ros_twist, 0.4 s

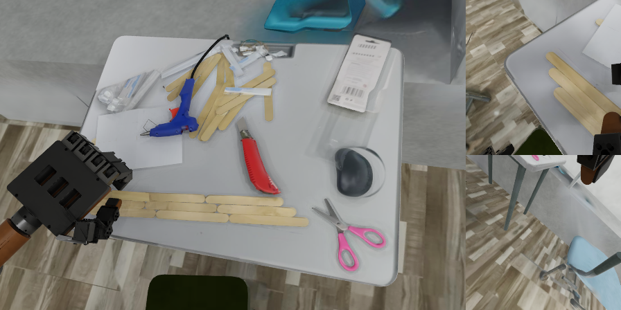R 335 -560 118, 79 -1 -61, 3 100 1, 150, tips -94 -46 167, -184 -207 116, -161 -231 111, -38 -90 42, -19 -109 35. L 592 197 30, 12 8 -99, 99 7 12, 17, tips -95 81 142, -88 104 144, -57 110 138, -37 91 42, -19 109 35. Camera 435 -242 727, 34 28 -90, 21 -95 -22

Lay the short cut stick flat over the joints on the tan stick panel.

right_twist: {linear: {x: 0.000, y: 0.000, z: 0.000}, angular: {x: 0.00, y: 0.00, z: 0.00}}
right_gripper: {position: 0.150}
right_thumb: {thumb_x: 0.000, thumb_y: 0.000, thumb_z: 0.000}
right_index: {index_x: 0.000, index_y: 0.000, index_z: 0.000}
right_middle: {middle_x: 0.000, middle_y: 0.000, middle_z: 0.000}
right_ring: {ring_x: 0.000, ring_y: 0.000, ring_z: 0.000}
right_little: {little_x: 0.000, little_y: 0.000, little_z: 0.000}
left_twist: {linear: {x: -0.007, y: -0.025, z: -0.006}, angular: {x: 0.03, y: 0.00, z: 0.00}}
left_gripper: {position: 0.016}
left_thumb: {thumb_x: 0.000, thumb_y: 0.000, thumb_z: 0.000}
left_index: {index_x: 0.000, index_y: 0.000, index_z: 0.000}
left_middle: {middle_x: 0.000, middle_y: 0.000, middle_z: 0.000}
left_ring: {ring_x: 0.000, ring_y: 0.000, ring_z: 0.000}
left_little: {little_x: 0.000, little_y: 0.000, little_z: 0.000}
